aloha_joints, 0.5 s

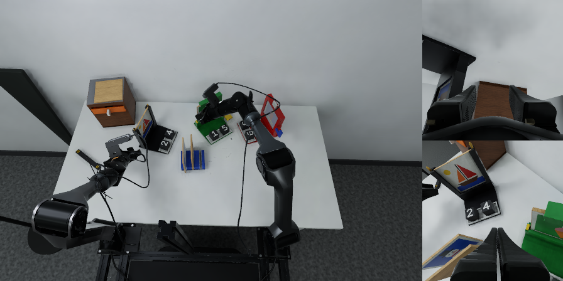R joints 20 124 -107 45 57 -52, 453 10 175, 15 72 -68, 83 -46 -30, 0. L joints -8 78 -24 -73 -15 47, 315 311 95, 68 18 -71, -35 93 -10, 43. Camera -98 -50 1001, 47 1 -88, 3 -100 1
[-0.145, 1.357, -0.414, -1.281, -0.264, 0.816, 0.43, 0.351, 2.166, -1.876, 0.792, 0.998, -0.910, 0.00]

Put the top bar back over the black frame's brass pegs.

[0.230, 1.573, -0.512, -1.464, -0.391, 0.857, 0.44, 0.357, 2.122, -1.915, 0.805, 0.999, -0.904, 0.00]
